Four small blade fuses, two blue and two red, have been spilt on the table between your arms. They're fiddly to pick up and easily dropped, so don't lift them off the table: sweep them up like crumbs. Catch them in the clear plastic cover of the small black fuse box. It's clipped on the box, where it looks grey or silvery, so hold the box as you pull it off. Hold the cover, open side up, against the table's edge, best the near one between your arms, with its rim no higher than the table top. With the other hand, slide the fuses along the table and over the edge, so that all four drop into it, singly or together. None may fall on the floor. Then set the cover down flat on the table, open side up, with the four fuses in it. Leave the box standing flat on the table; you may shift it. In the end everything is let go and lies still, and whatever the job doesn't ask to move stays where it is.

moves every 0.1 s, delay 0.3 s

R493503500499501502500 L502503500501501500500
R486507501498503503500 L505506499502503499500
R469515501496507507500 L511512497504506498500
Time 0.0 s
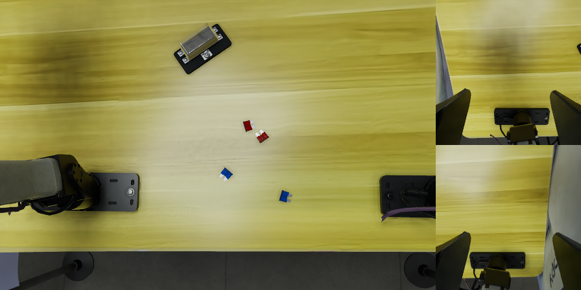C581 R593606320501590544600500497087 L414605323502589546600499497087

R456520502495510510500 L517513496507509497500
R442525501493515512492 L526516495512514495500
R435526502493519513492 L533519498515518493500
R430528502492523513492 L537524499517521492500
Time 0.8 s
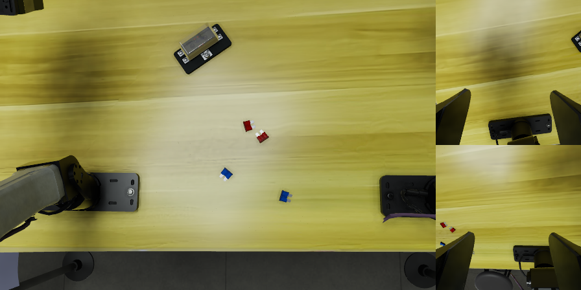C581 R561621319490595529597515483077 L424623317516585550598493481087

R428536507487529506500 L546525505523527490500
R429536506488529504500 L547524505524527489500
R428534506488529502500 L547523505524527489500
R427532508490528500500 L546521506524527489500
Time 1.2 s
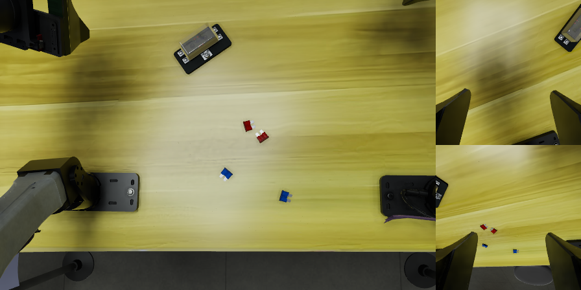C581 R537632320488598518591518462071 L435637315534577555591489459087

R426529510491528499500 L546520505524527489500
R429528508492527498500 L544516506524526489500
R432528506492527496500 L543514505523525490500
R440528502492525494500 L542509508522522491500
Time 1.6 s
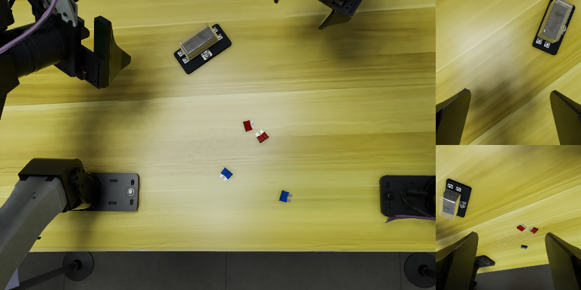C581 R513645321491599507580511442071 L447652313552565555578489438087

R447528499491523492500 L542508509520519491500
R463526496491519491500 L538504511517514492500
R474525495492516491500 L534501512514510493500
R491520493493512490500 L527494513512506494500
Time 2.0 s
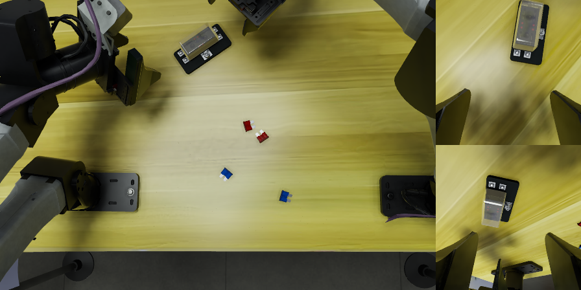C581 R485656325492600504565509425071 L459663312568554549562494422087

R499516493494509491500 L520490514510502495500
R507511491494506492500 L511490511508500496500
R510508491495504492500 L506492508505499497500
R510506490496502493500 L504495504503500498500
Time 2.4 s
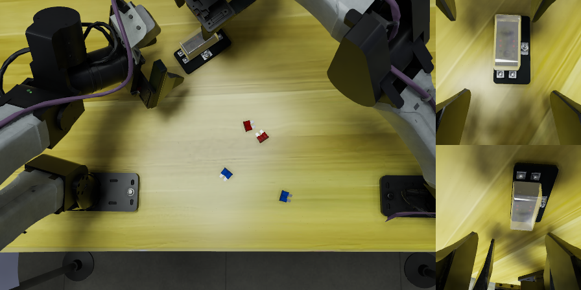C581 R477661327494600503558506419071 L466665313573549547556497417087

R509506491496501493500 L503497502
R509507491496501493500 L503497501
R509507491496501494500 L503497501
R509507491496501494500 L503497500
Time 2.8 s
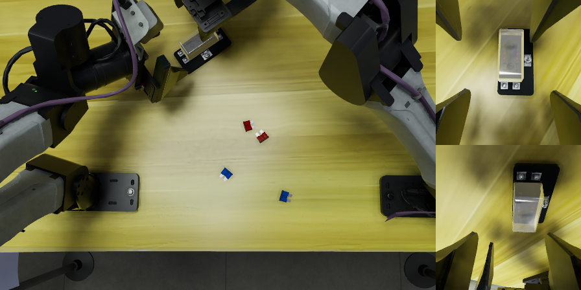C581 R477661327495600502556504417071 L467664315573547549556499417087

R507505492497500496500 L502498500
R506504494498500497500
R504504497
hold
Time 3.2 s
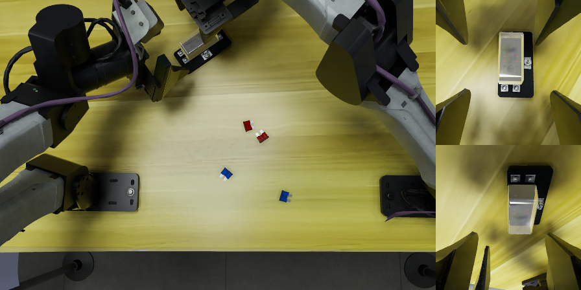C581 R479663325500600499556500417071 L468663316574545550556500417087

R499496501
R498495502
R498495502
R498495502
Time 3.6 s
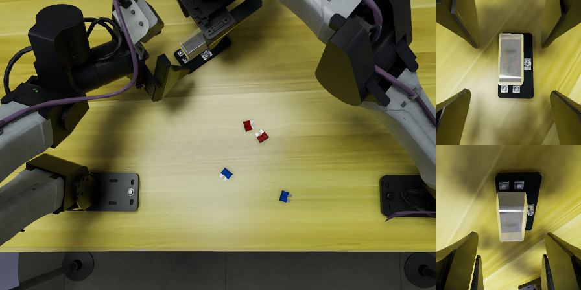C581 R480664324502600498556497417071 L468663316574545550556500417087

R498495502
R498495502
R498495502
R498495502
R498495502
R498495502
R498495502
R499496502
R499496501
R500497500
R500497500
R500498500
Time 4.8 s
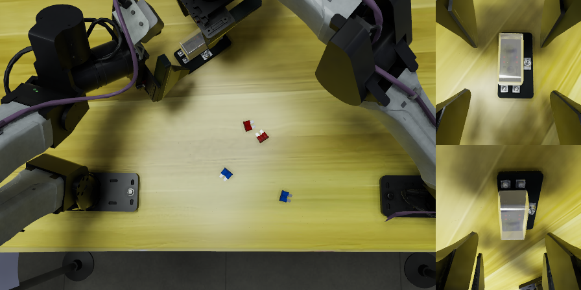C581 R479664324501600498556498417071 L468663316574545550556499417087

hold
hold
R501502500
R501503500
R501503500
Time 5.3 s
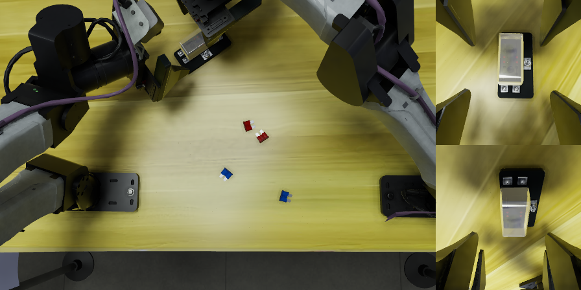C581 R479663324500600499556499417071 L468663316574545550556499417087

R496505496 L504505500
R491506493 L508509500
R487513490 L511517501
R484520488 L510522505501499500500
R488528492 L506522509503498499500
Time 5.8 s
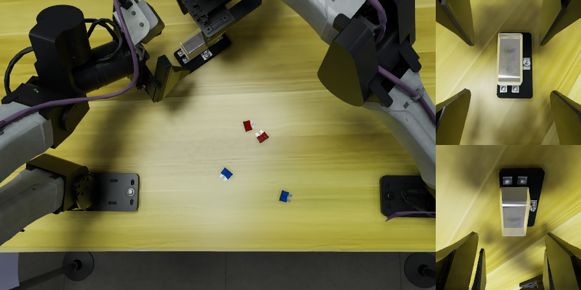C581 R479663324500600499556499417071 L469665314575546548555499416087

R493532496 L503517512505497499500
R496525501 L502507514507497498500
R494514504 L501505510505497499500
R494505504 L499505506502497500500
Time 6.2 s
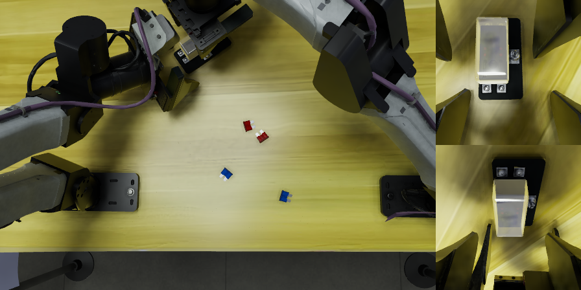C581 R476669320502600497557497418071 L471674313575548545553496415087

R495501503 L498505504
R497500501 L497505503
L497505502
L497505502
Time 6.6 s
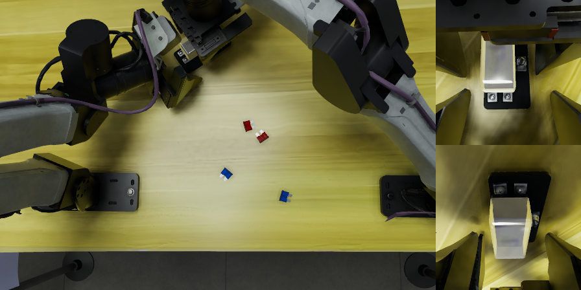C581 R475673321501600498556498417071 L472674315576544547553499415087

R499498500 L497505502
R499498500 L497505502
R500498500 L498504500
L498504499
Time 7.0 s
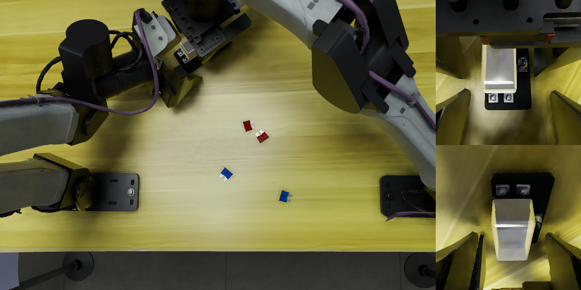C581 R475673321501600499556498417071 L472674316576544548554500416087

L498504499
L498504499
L498504498
L498504499
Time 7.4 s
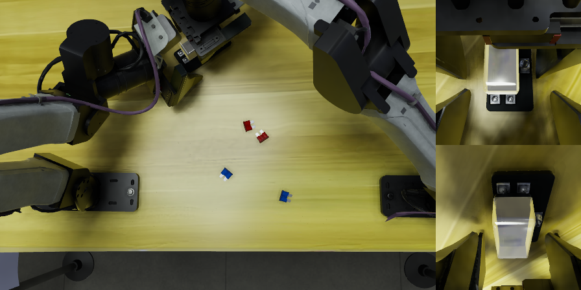C581 R475673321501600499556499417071 L472674316576544549554500416087

L498504499
R500500500500500500460 L498504499499500501460
R500500500500500500460 L498504498499500501460
R500500500500500500460 L498504498499500501460
R500500500500500500467 L498504497498501501460
R500500500500500500469 L499504497498501501460
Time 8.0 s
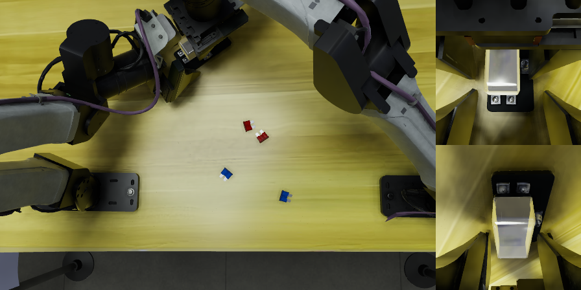C581 R475673321501600499556499417033 L472674316575543550555500417050

R500500500500500500469 L499504497498501501460
R500499500500500500469 L499504496
L499504497
R500495501 L499503497
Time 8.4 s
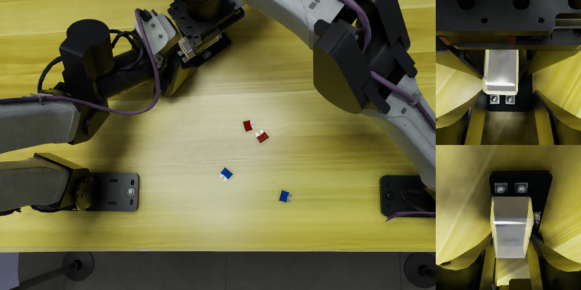C581 R475673321501600499556499417032 L472674316575543550555500417050

R500491500 L500503497
R500483501501500501490 L500503498
R501475502502500503490 L499503498
R502470503503500505490 L499503498
R503468503504500506490 L499503498
R503476503503500505490 L500503497
R501489503502500503490 L500503497
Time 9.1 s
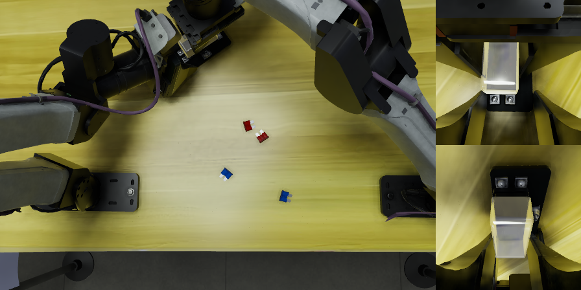C581 R475669321499600500556500417032 L472674316575543550555500417050

R500502503 L500503497
R501507502 L499503498
R501505503 L499503498
R500503503 L499503498
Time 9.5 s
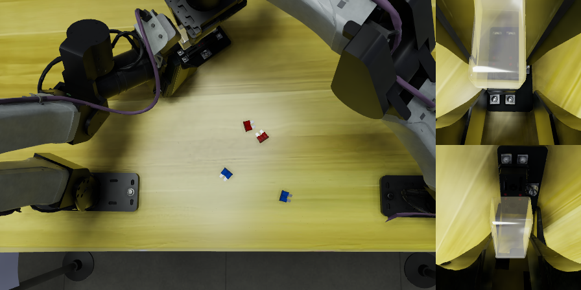C581 R475662321495600503556506417032 L472674316575543550555500417050

R500503503 L499503498
R501503503 L499503498
R501503502 L500503497
R501503502 L500503497
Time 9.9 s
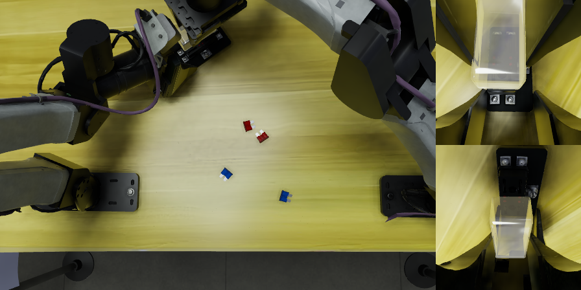C581 R475662321495600504556506417032 L472674316575543550555500417050

R501503501 L500503497
R501503500 L499503498
R500503500 L499503498
R500503499 L499503498
R500503499 L499503498
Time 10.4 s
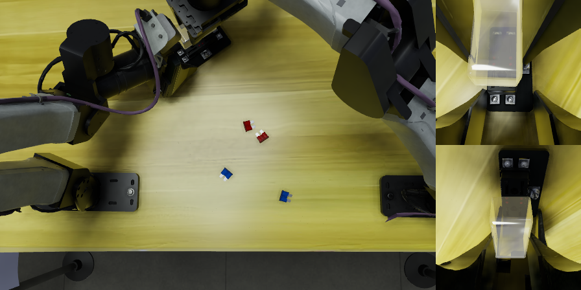C581 R475662321494600504555506417032 L472674316575543550555500417050

R500503499 L499503498
R500503499 L500503497
R500503499 L500503497
R500503499 L499503497
R500503500 L499503498
R500503500 L499503498
R500503500 L500503497
R500503500 L500503497
R500503500 L499503497
R500503500 L499503498
R500502500 L499503498
L499503497
L499503497
L500503497
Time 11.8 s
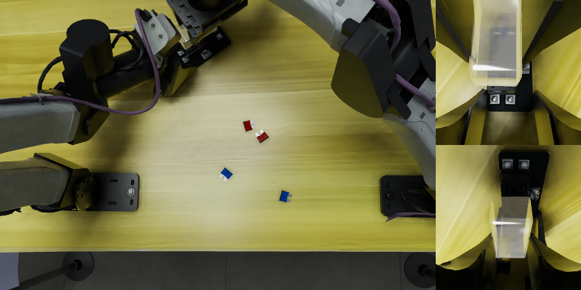C581 R476663321495600503555506417032 L472674316575543550555500417050

L500503497
R501497501 L500502498499500501538
R501497501 L499501499500500500538
R503494502 L499500500500500500533
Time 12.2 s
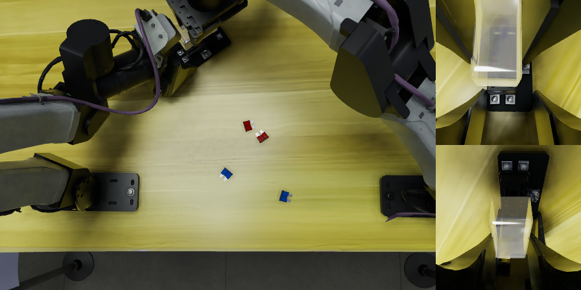C581 R476663321495600503556505417032 L472674316575543550555500417052

R504492503 L499500499
R506489504 L492496495
R507487503 L484492491
R510487502 L471485484
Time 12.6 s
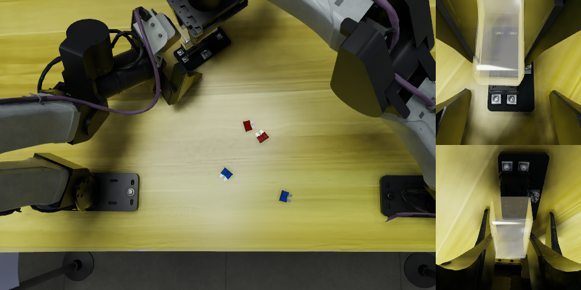C581 R476663322495600504555506417032 L472674317575543550556500417086

R511487501499498500490 L464479478
R516487502499495505490 L480469475506509497500
R521486503499491510490 L501463472510516495500
R528481504500486519490 L534460473515525494500
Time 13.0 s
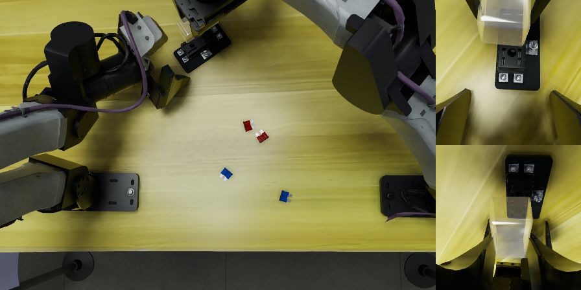C581 R477661324494600504555507417032 L462673314571547553560499420086

R525468511505481530490 L554454479519528492500
R521461513510476538490 L570446496524531489500
R516460513515472542490 L573434515529528485500
R511464508519469542490 L571424538532525481500
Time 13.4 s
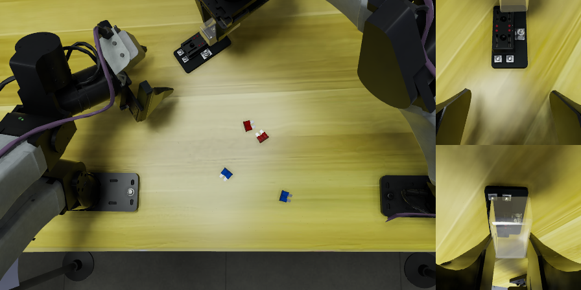C581 R492663325484599495563506422032 L467666303581542540542504409086

R508467504522467542490 L571414548535524477500
R504466499526467541490 L558417543534520477500
R503464497530468540490 L547426532531517480500
R500462493534469539490 L531440516525513484500
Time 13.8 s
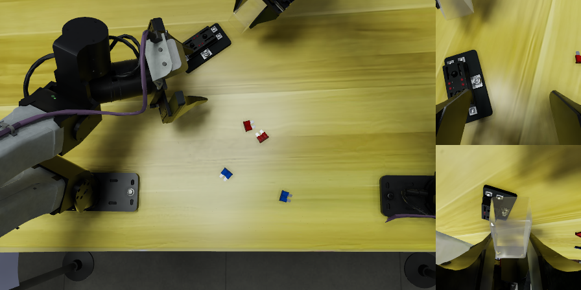C581 R501660327457590495571530436032 L483662308590537525523508403086

R499460491536470538490 L521450509521510487500
R497461488539471537490 L515456506518507488500
R496462487540473535490 L514459506516506489500
R495463485542475534490 L513460506515506490500
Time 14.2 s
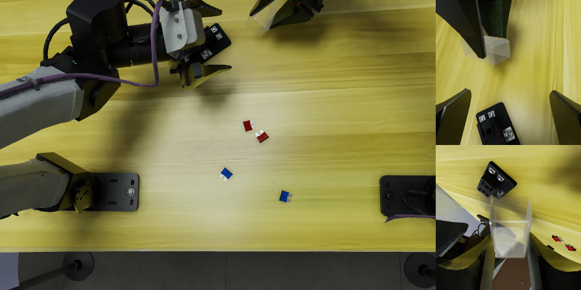C581 R505658324431573497569563464032 L491653315594526520515519403086

R495462484543476532490 L512462505514506490500
R495463487539480528490 L511465505513505491500
R495464490535483524490 L508472504512503493500
R495468494527488519490 L505479503509501495500
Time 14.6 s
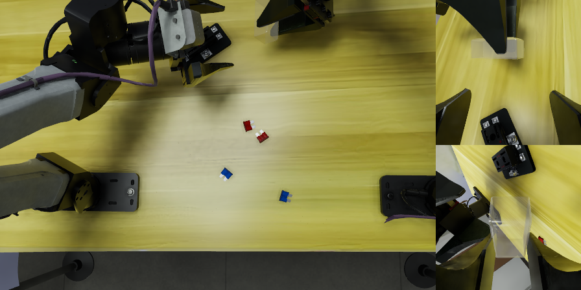C581 R506655319415552498552585499032 L493650315596522518513522403086

R497472496520491514490 L503485503507500496500
R498475497514494510490 L501488503505500497500
R499477497511495508490 L500493502503499498500
R499478496509496507490 L499497502
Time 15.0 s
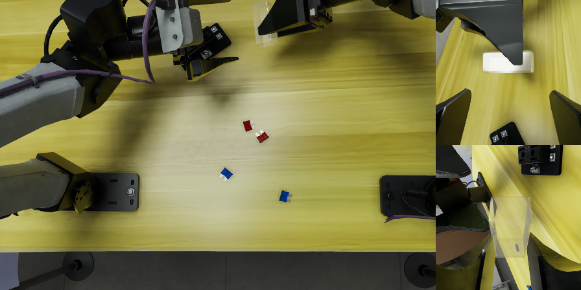C581 R505652318408539498537590523032 L495644316597516517512530405086

R499479496508497507490
R499482497507497506490 L499502501
R499490498504498504490 L499503501
R500497499 L499503501
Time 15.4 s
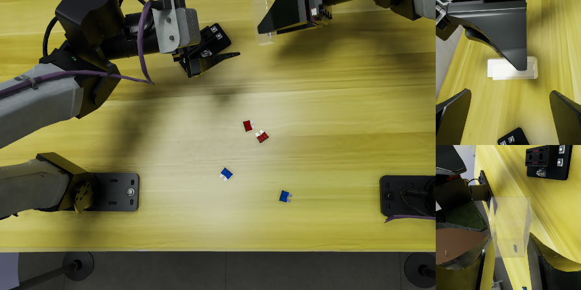C581 R505649317407535498533590529032 L495642316598513517512533406086

L499503501
L499503501
L499503501
L499503501
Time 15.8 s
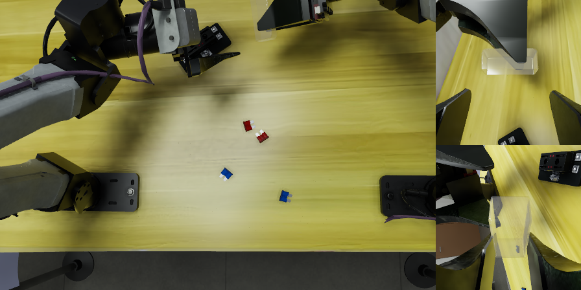C581 R505646317405532497529590533032 L495642316598513517512533406086

L499503501
L499503501
L499502500
L499503500
L499502500
L499502499
L499502499
L499502499
L499502499
L499502499
L499502499
L499502499
L499502499
L500502499
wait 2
L504502501
L509503502
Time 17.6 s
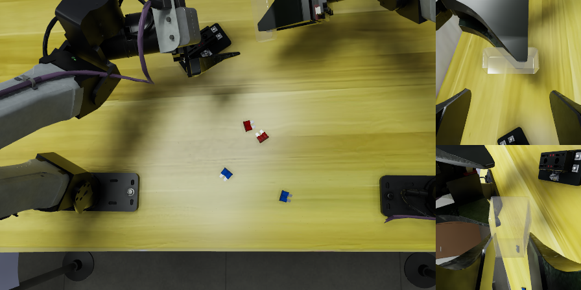C581 R505646317405532497529590533032 L495643316597514518513532406086

L518504503499501499500
L526505505499501498500
L529501509501500497500
L530492513504499496500
L526486514506499495500
L522487513506499495500
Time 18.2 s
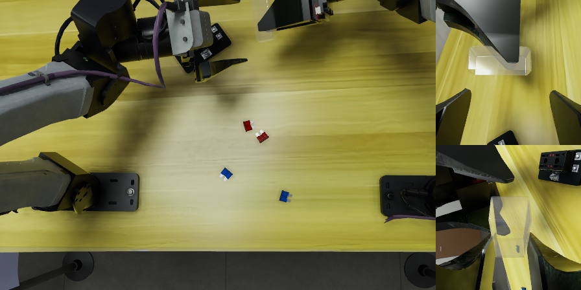C581 R505646317405532497529590533032 L500648315597517516511526404086

L515489511505499496500
L513489509505500496500
R498499498 L511488508505500496500
R498499498 L511488507505501496500
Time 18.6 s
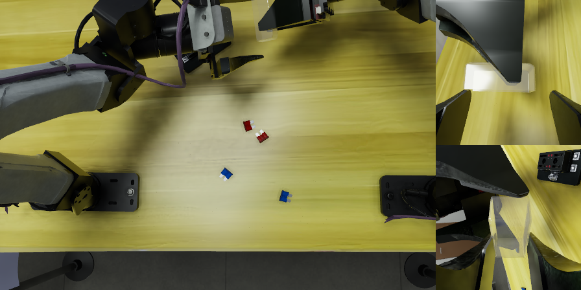C581 R505647317405533498530590532032 L505648317597516517512527405086

R498499499 L509490506505501497500
L509490506504501497500
L507492504504500497500
L504495503503500498500
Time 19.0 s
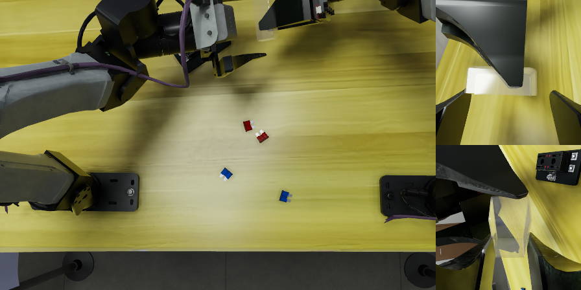C581 R505647317405533498530590532032 L506647318597515517512529405086

L502498501
hold
hold
hold
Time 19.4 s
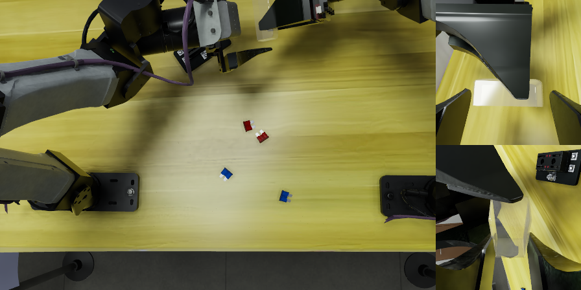C581 R505647317405533498530590532032 L507645319598512517513531406086

hold
R500499500 L500501500500500500460
R500500500 L500501500499500500460
L500501499500500500460
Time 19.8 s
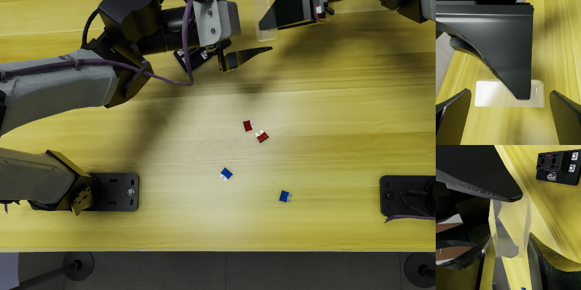C581 R505647317405532498530590532032 L507645319598512517513531406086

L500500499500500500460
L500501499500500500460
L500501499500500500460
R500500501500500500519
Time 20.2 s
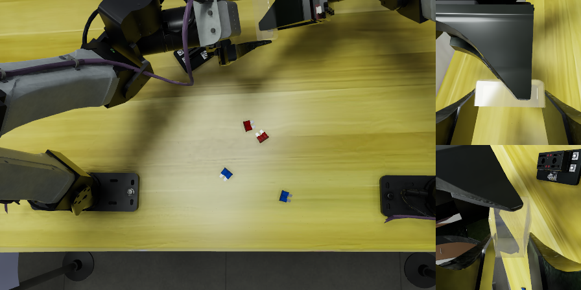C581 R505647317405532498530590532032 L507645319598512517513531406066

R500500501500500500519
R500500501500500500517
hold
hold
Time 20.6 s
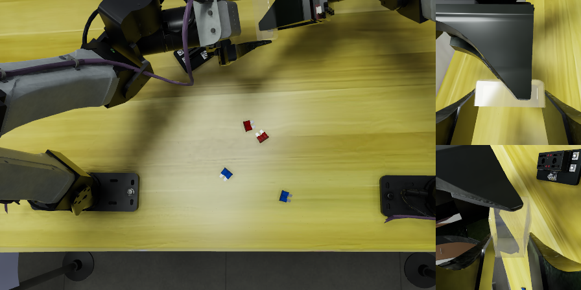C581 R505646317405532497530590532049 L508645319598512517513532406066

L499501500
hold
R506499502 L495501499
R513497501 L491501498
R522494498498501498500 L482502491498501502490
R531490496497501496500 L473503484497502503490
R527489489493501492495 L474503472495504508490
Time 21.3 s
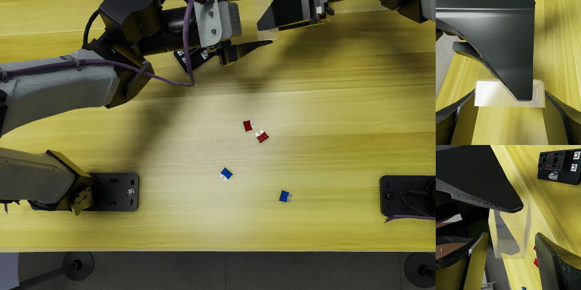C581 R506646317405532497529590532050 L508645319598511517513532406066

R520489481490500489495 L480506460493508512490
R513495473485501486491 L490514447491511518490
R511502470482502482494 L495525438488513524490
R510505470482504478492 L497531432488514530490
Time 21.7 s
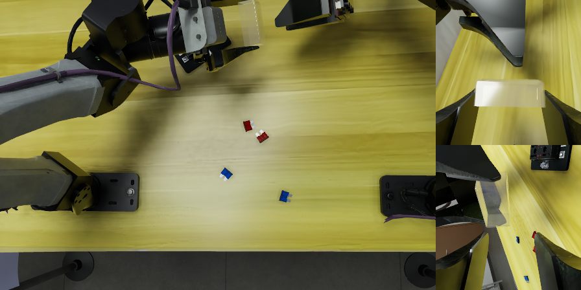C581 R513644316407537497535590525046 L501643315597515519513531406066

R508505469482504477495 L495530436490513534490
R507505468483505475491 L492526436496513538490
R508505468483507474494 L489527435500514541490
R507506468484508473491 L485528435505516542490
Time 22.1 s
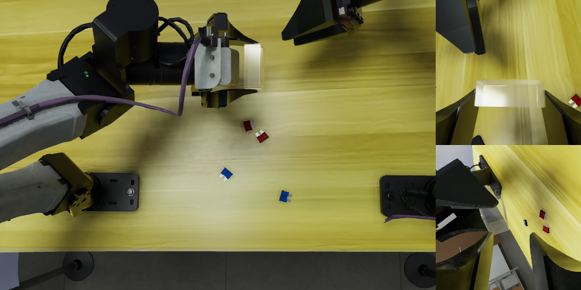C581 R514645308415552490551585509035 L505648292592540498489522403066

R508506468485509472494 L481529439509516543490
R507506469488510471491 L479532444513517543490
R507506470489510470494 L477530448517518542490
R506507471492511469493 L477525453521519539490
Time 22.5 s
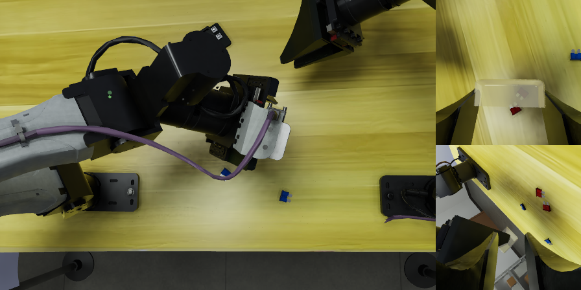C581 R514647300426566485567574497025 L509651272574565485465518408066

R506508472494512468500 L478520456523520536490
R505509471497513468500 L478517461526521534490
R505508472500514468500 L477515464527523532490
R504509473504514469500 L477513468529524530490
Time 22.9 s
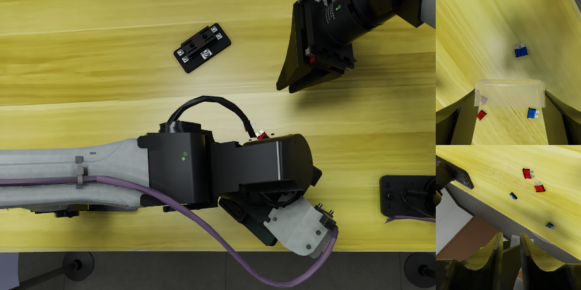C581 R512649291445581482583554488016 L510659250543589484439516423066

R503509475507515469500 L477510470530525528490
R502510477511515470500 L477508473532526526490
R501512479513516470500 L478506476533528525490
R500517481516516471500 L478504479535529524490
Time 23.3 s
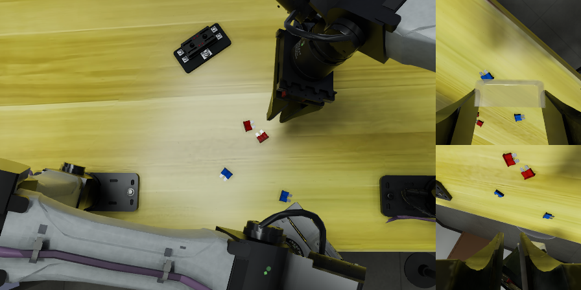C581 R508652280466593486594531484016 L511664232519598498417515446066

R500520483519516471500 L480503482536529523490
R502520485522515474500 L480506491534526521490
R503517488524514477500 L480509500531523519490
R512515494521512481500 L481515515525516516490
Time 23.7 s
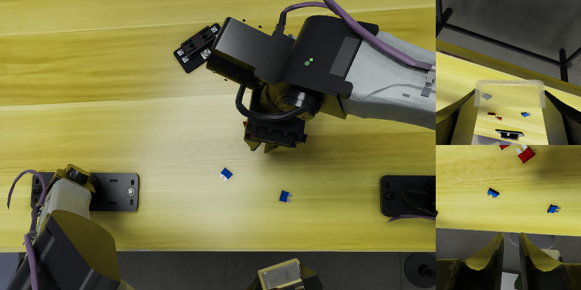C581 R502654268486599499597513480016 L512669215508597521404513476066

R520514500518510485500 L484520522519510513490
R529513505514508488500 L487520525514506511490
R535514505511506489500 L487521524512504510490
R536513504508504490500 L488518521510503509490
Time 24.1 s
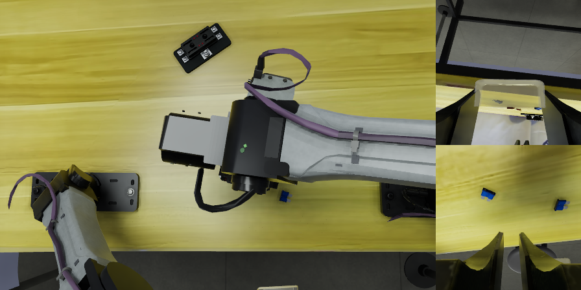C581 R498659260499599515597505475016 L510677210505593537400508495066

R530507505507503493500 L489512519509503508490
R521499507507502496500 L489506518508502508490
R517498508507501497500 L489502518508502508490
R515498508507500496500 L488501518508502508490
